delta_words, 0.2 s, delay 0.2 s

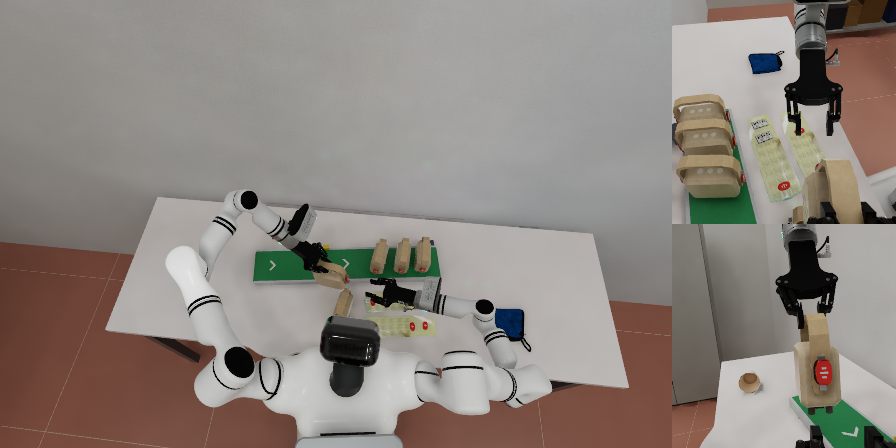R 90 1155 420, -91 26 34, 36 7 93, 38. L -53 1079 465, 61 76 -21, -31 -1 -95, 22. Camera 1398, -2 87 49, 100 2 0

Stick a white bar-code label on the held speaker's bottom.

R right 42 down 22 away 2 tipnear 13 cw 4 tipright 10 open 1 L left 8 down 2 near 6 tipnear 6 ccw 13 tipright 4 close 22
